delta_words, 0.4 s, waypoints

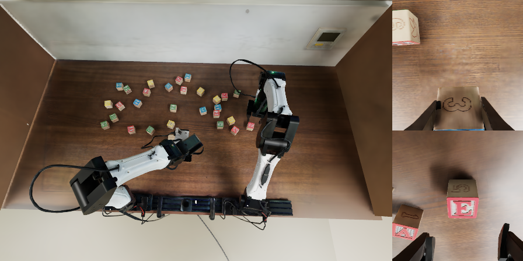R 269 857 380, -8 96 -25, 96 1 -27, 55. L -67 864 234, 1 94 35, 100 1 -6, 30. Camera 933, 0 93 36, 100 0 0

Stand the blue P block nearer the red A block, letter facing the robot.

R open 1 L right 92 down 7 away 9 tipaway 20 ccw 2 tipright 1 close 11
